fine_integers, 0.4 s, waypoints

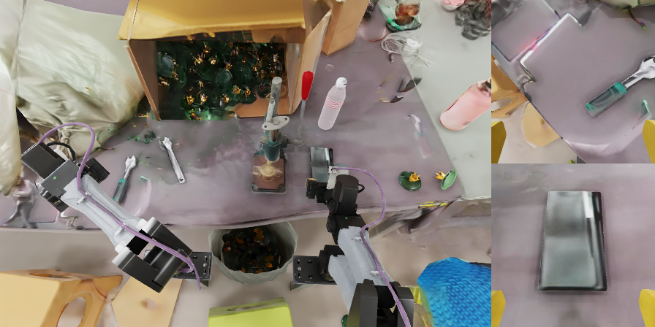R 266 -240 71, 79 -3 -62, -3 -100 0, 92. L 173 481 206, 31 43 -85, 78 -62 -2, 93. Camera -114 17 929, 46 1 -89, 4 -100 0
26568,-23996,7085,28110,-428,13657,9201,17277,48112,20646,-25208,-12069,-7036,9255

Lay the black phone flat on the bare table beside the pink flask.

26670,-24162,7283,28041,-559,13658,9286,17884,47821,21113,-25324,-11765,-7647,9300
